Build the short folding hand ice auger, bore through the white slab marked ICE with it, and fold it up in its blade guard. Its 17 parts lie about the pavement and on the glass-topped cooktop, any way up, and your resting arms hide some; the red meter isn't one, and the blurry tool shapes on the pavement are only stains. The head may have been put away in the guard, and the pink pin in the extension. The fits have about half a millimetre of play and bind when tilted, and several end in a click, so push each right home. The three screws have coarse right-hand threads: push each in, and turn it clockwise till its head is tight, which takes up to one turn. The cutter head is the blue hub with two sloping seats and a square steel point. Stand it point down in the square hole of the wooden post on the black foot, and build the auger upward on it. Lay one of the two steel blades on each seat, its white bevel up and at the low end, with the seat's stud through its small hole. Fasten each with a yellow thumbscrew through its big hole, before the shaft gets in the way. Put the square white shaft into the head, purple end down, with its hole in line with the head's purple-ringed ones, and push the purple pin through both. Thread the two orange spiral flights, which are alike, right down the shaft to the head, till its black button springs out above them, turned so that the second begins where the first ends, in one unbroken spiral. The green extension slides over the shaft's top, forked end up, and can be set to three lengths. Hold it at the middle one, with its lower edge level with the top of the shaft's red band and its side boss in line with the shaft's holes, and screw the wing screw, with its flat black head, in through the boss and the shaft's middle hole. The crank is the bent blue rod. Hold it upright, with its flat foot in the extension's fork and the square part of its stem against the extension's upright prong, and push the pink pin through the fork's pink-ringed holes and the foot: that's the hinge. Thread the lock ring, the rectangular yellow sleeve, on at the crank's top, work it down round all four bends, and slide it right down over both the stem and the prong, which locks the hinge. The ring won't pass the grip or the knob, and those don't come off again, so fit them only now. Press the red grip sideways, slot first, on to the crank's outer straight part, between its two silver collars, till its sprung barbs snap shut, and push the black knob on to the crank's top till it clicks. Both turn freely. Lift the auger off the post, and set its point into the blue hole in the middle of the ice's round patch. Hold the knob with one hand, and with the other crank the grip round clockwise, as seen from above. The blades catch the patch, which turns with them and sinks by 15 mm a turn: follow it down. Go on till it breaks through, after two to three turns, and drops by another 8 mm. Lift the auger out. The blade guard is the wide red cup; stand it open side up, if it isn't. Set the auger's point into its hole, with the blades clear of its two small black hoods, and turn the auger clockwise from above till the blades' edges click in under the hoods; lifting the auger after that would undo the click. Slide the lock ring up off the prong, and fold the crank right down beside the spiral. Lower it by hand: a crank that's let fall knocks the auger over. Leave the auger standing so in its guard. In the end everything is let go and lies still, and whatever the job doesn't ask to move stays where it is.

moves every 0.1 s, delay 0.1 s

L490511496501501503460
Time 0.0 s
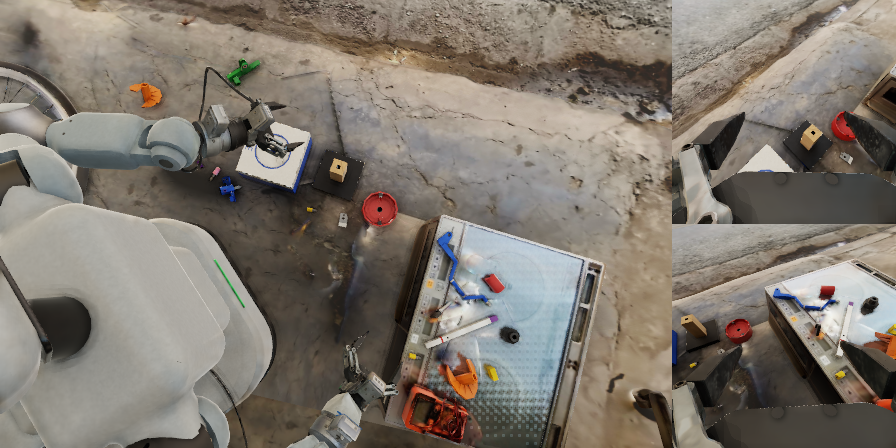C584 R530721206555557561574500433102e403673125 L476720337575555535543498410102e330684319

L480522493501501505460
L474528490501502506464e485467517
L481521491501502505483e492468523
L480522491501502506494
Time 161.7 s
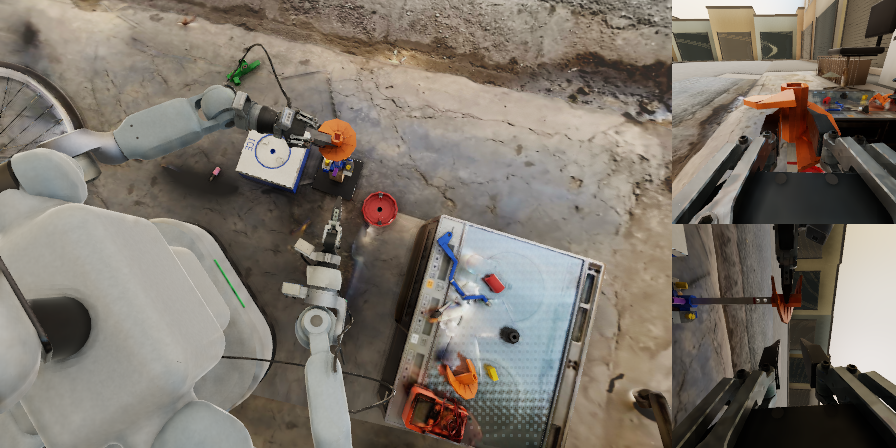C584 R501716292518509598496401510022e503671137 L501721326595498470470500405026e349705309

L501534500
L500536500
L501535501
L501536501
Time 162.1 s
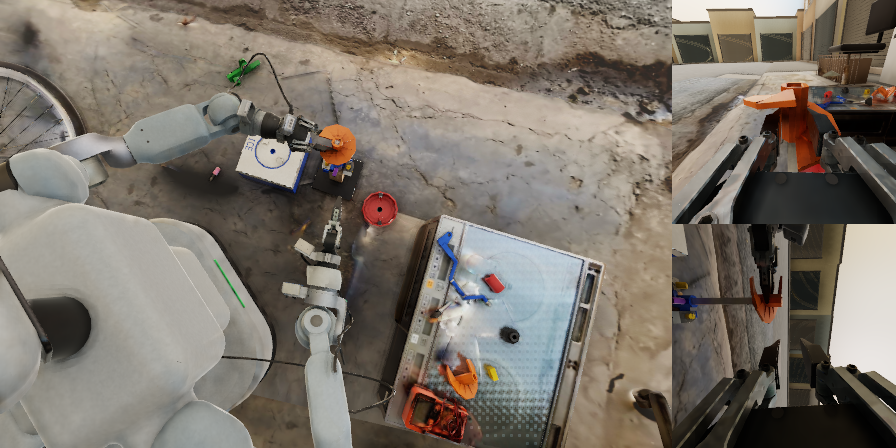C584 R501716292518509598496401510022e503671137 L502731326595497470470500405026e353707307

L500536501
L500538501
L500536501
L500535501
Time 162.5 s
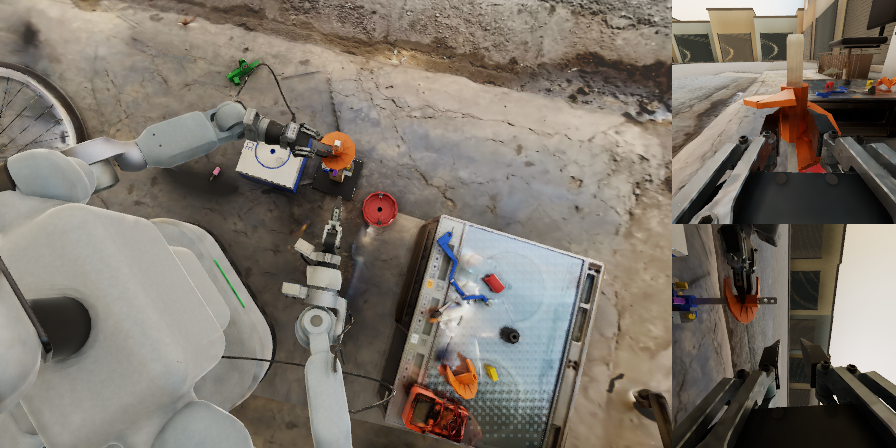C584 R501716292518509598496401510022e503671137 L502744326595497470470500405026e358709306

L500523501
L500521501
L501521501
L500523500
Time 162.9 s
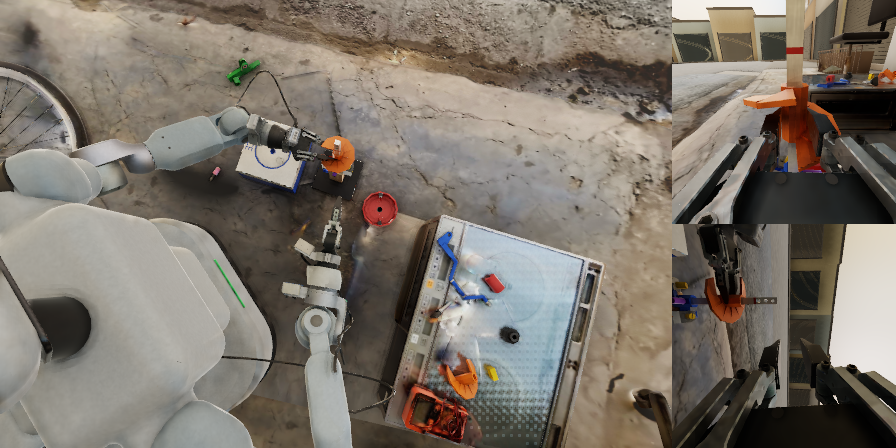C584 R501716292518509598496401510022e503671137 L502753326595497470470500405026e362711305

L500514501
L500512500
L500512500
L500513500
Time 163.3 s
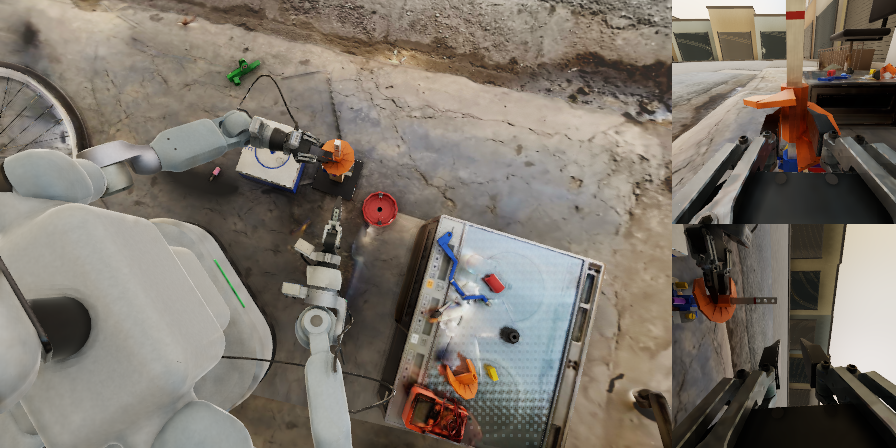C584 R501716292518509598496401510022e503671137 L502758326595497470470500404026e365712305

L500511500
L500511500e509504494
L500510500e509505493
L500509502
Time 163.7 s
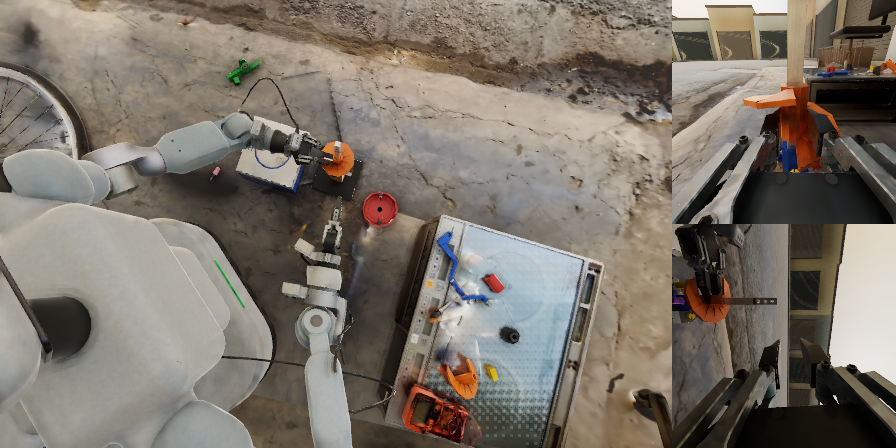C584 R501716292518509598496401510022e503671137 L502761326595498470470500405026e367713304

L500507501
L501505501
L500503501
hold
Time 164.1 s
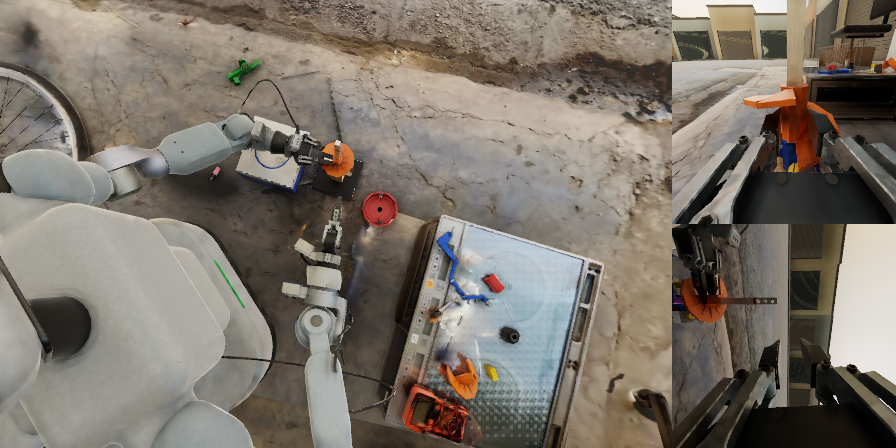C584 R501716292518509598496401510022e503671137 L502763326595498470470500404026e369714303

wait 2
L500501501500500500514
L500501501500500500509
L500501500500500500507
hold
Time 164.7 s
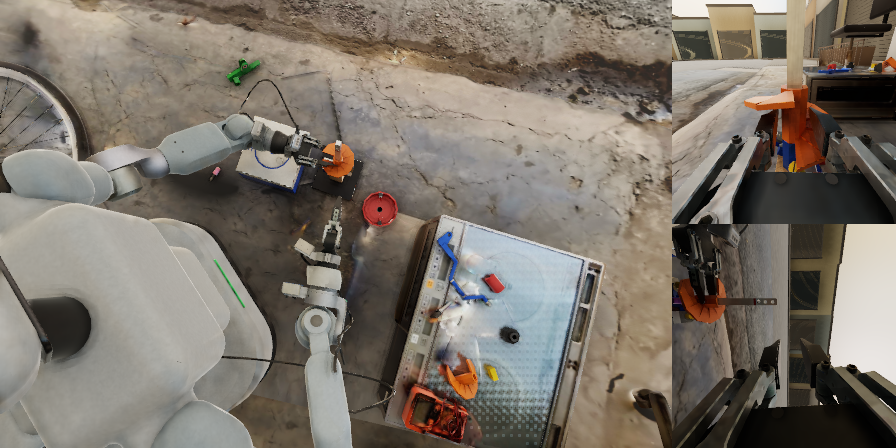C584 R501716292518509598496401510022e503670136 L502764326595498470470500405034e369714303

hold
hold
R515506479492498498533 L484500506
R530512459483496497533 L467500511
R542511449480497496523 L454499504499497503500
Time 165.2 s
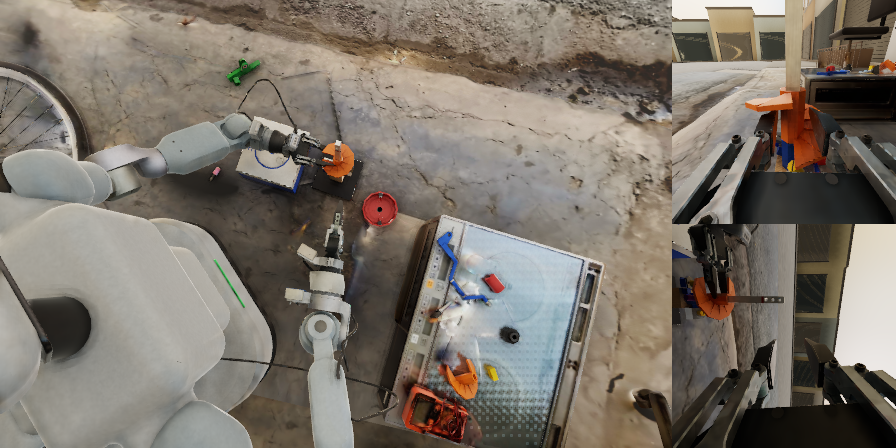C584 R504719286516518597495402519041e503664133 L498763327595497470470500405034e366713303

R539506452482497496506 L452494490498494504500
R539508451482496496500 L455486484498493505500
R539509451481496496500 L458482489498492507500
R542510451481497496500 L473475501500491508500e453478476
